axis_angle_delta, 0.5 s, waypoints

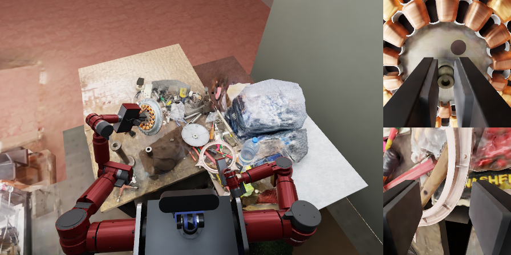R 352 -198 103, 40 1 -92, -90 -20 -39, 36. L 562 221 406, 47 -60 -65, -39 51 -76, 11. Camera -87 0 1315, 53 -3 -85, -6 -100 0

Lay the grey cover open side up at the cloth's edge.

right position: 15.4 11.7 -0.3; rotation: 0.56 -0.33 -0.76 19.8; gripper: 3.6
left position: 0.0 0.0 0.0; rotation: -0.95 -0.23 -0.23 0.1; gripper: 0.0
